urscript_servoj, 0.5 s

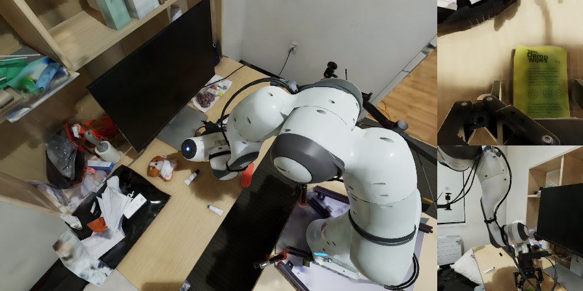R joints 0 37 -3 -119 -52 140 -39, 527 -115 7, -9 -54 -84, -99 13 2, 80. Camera 291 279 921, 26 -39 -88, -83 -56 0
servoj([0.0084, 0.6418, -0.0553, -2.0744, -0.9013, 2.4409, -0.6798])
rq_move(21)

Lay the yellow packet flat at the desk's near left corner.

servoj([0.0004, 0.6288, -0.0473, -2.0836, -0.8969, 2.4353, -0.6789])
rq_move(137)
